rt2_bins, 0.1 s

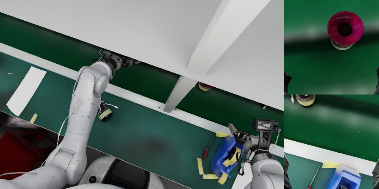R 459 -351 208, 79 21 -58, 26 -97 1, 121. L 600 227 156, 83 -9 -54, -11 -99 -1, 121. Camera 245 -1 919, 25 10 -96, 36 -93 0

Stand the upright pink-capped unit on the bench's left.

0 128 128 128 128 128 128 0 132 126 126 128 128 129 0
